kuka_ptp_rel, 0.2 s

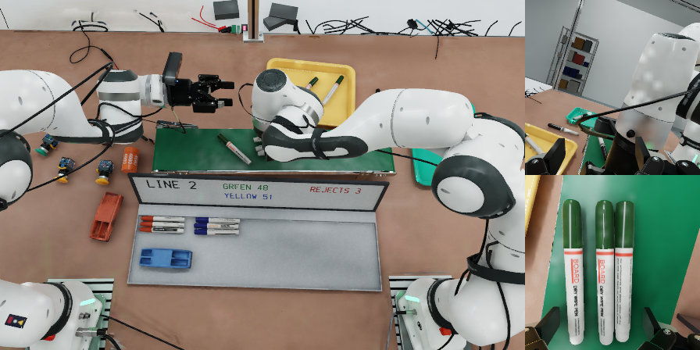R joints 22 39 27 -95 -23 129 137, 476 -39 86, 0 -1 -100, -98 -20 0, 89. L joints -14 29 -8 -111 -103 105 123, 546 58 275, -3 -100 0, -94 2 34, 76. Camera 7 3 1092, 34 -3 -94, -1 -100 3

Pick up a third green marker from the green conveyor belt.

R: PTP_REL {A1 -0.04, A2 0.01, A3 0.01, A4 -0.06, A5 0.01, A6 0.09, A7 -0.02}
R: GRIP(48.7)
L: PTP_REL {A1 -0.05, A2 -0.02, A3 0.08, A4 -0.01, A5 -0.12, A6 0.02, A7 0.00}
L: GRIP(76.1)
